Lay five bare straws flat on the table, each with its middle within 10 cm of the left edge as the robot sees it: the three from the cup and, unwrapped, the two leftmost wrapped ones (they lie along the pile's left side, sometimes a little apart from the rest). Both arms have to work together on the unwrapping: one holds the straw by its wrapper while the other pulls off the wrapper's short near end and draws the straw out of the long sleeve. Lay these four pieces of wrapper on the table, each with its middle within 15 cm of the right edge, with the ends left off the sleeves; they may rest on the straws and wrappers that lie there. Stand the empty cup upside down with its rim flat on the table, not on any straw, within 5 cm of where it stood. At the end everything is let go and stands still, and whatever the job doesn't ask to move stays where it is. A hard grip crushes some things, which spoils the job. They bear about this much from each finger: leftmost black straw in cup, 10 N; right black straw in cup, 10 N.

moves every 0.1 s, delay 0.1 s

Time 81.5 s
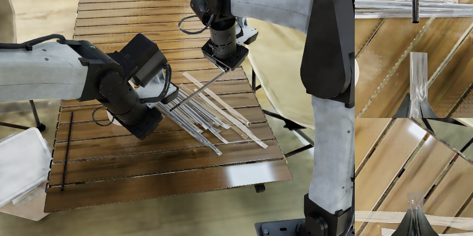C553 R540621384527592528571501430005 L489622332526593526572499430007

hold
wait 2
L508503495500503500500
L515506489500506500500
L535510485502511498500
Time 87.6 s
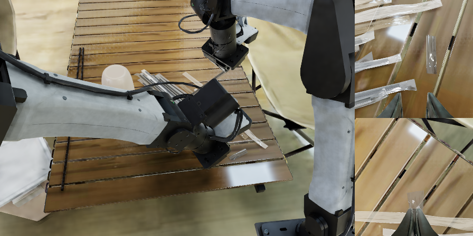C553 R540621384527592529572501430005 L528628325549582529552499414025

L419475517485485518500
L422476517485485517500
L441481521489489513500
L458485523492492510500
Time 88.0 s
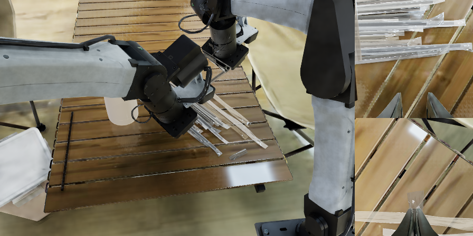C553 R540621384527592529572501430004 L506621335530592526566499425025

L481494518495497506500
L496505514496500505500
L502513509496502505500
L505512508496502504500
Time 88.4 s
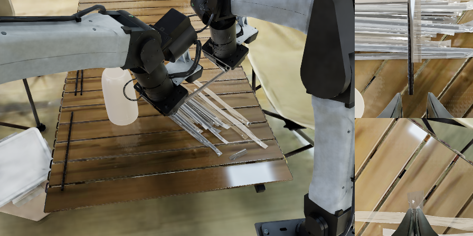C553 R540621384527592529572501430004 L502618343524594525571500430025

L504506507498502502500
L502502505
L498500501
L497499500
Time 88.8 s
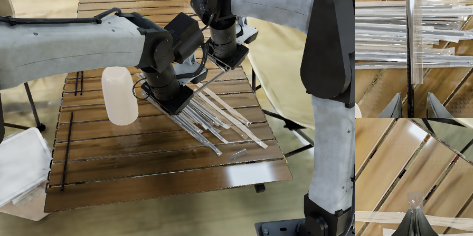C553 R540621384527592529572501430004 L504621346523595523571500430025

L496499499
L496500499
L496500499
L496500499
L496500499
L496500499
L496500499
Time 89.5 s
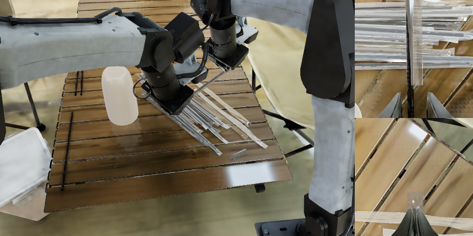C553 R540621384527592529572501430004 L504621346523595523571500429025

L497499500
hold
hold
hold
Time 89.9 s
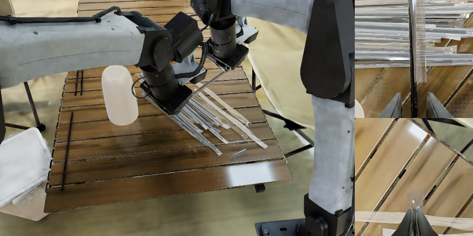C553 R540621384527592529572501430004 L503621346522595522570501429025

hold
hold
L500499499500500500481
L500499500500500500481
L500500500500500500491
